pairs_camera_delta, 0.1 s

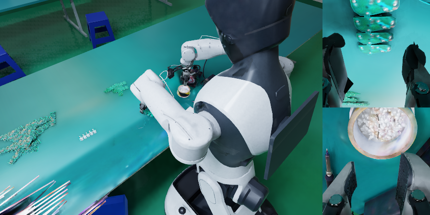R 161 -170 1319, 1 65 76, -1 -76 65, 40. L -111 9 1263, -19 56 81, -46 68 -57, 52. Camera 999, 0 -65 -76

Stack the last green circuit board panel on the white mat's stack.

R: position x=+0 y=+0 z=+0 rotation rx=+0.0 ry=+0.0 rz=-0.1 grip=+1 | L: position x=+0 y=+12 z=+11 rotation rx=+0.3 ry=+0.2 rz=+0.5 grip=+1
